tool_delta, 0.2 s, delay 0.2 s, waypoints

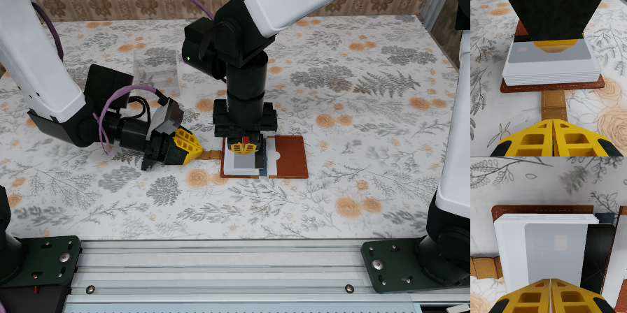R 5 428 370, -3 100 1, 100 3 -2, 0. L -85 444 378, 93 37 -4, -5 3 -100, 0. Camera 457, -2 77 63, 100 2 0

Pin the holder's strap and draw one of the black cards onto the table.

R500510490497499500500 L488509498500494495500
